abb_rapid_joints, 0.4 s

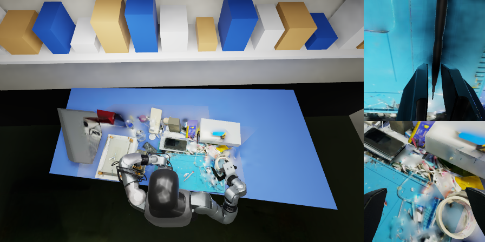R joints 9 -37 -66 -49 15 74 84, 177 -268 204, 73 37 -57, 42 -91 -5, 82. L joints -93 43 -107 -13 21 -10 -57, 201 50 20, 0 0 -100, 13 99 0, 13. Camera 18 -40 1157, 41 -2 -91, -1 -100 2
T_ROB_R: MoveAbsJ [8.7,-36.7,-66.1,-49.2,15.3,73.7,83.9], vmax, fine, tool0;
T_ROB_R: g_MoveTo 81.8;
T_ROB_L: MoveAbsJ [-92.8,42.9,-107.4,-12.8,21.3,-10.1,-57.4], vmax, fine, tool0;
T_ROB_L: g_MoveTo 13.0;

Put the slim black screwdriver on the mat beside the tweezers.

T_ROB_L: MoveAbsJ [-92.2,42.1,-107.7,-11.0,22.3,-10.6,-56.2], vmax, fine, tool0;
T_ROB_L: g_MoveTo 0.0;
